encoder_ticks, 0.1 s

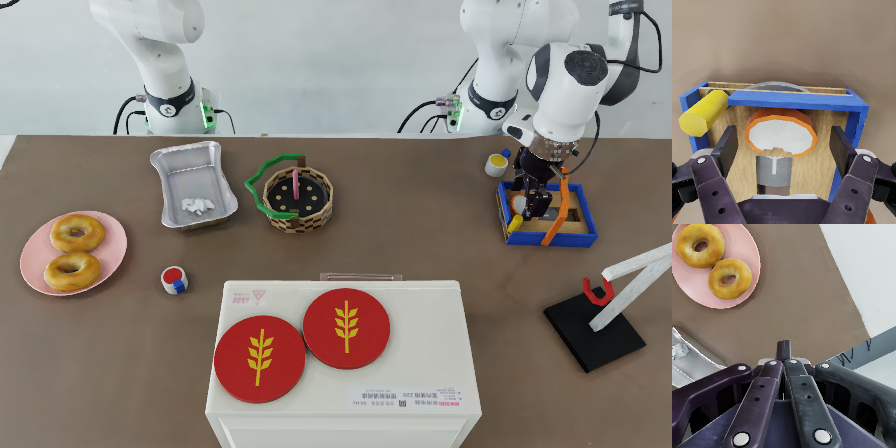R joints -18 -31 -10 -125 -6 95 5, 343 -607 326, 0 0 -100, -49 -87 0, 0. L joints -19 -19 12 -159 6 143 81, 380 388 40, 1 0 -100, -100 -1 -1, 78. Camera 1059 -40 887, -59 4 -80, 2 100 3
1846,1700,1932,631,1984,3130,2101,0,1827,1833,2188,243,2113,3672,2969,78

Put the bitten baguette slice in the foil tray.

1846,1700,1932,631,1984,3130,2101,0,1823,1862,2191,254,2105,3680,2973,78
